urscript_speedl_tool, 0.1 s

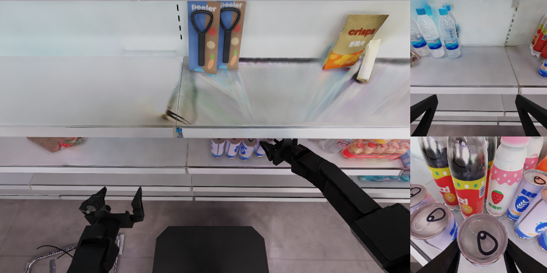R 233 604 334, -46 47 75, 85 0 52, 50. L -242 531 129, -1 35 94, 100 1 0, 99. Base. Camera 717, 0 86 51, 100 0 0

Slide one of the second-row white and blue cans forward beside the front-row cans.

speedl(in_tool([-0.003, -0.031, 0.004, 0.09, 0.00, -0.02]), a=5) # right
rq_move(179) # right
speedl(in_tool([0.000, 0.000, 0.000, 0.00, 0.00, 0.00]), a=5) # left
rq_move(2) # left
set_base([0.000, 0.000, 0.00])
